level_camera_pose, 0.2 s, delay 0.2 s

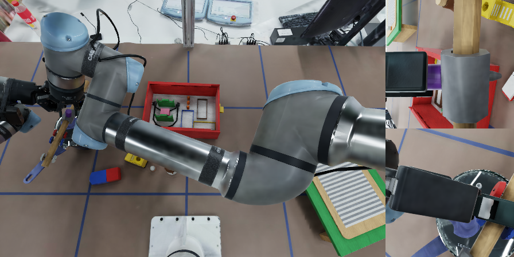R -389 523 254, -49 86 -13, 79 50 35, 36. L -401 565 323, 86 50 11, -49 87 -12, 23. Camera 788, 1 93 36, 100 -1 0
R403631314451586487579550535036 L400641331586550511451587488023

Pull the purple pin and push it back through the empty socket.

R403631313451586488579550535000 L400641331586550511452587488000
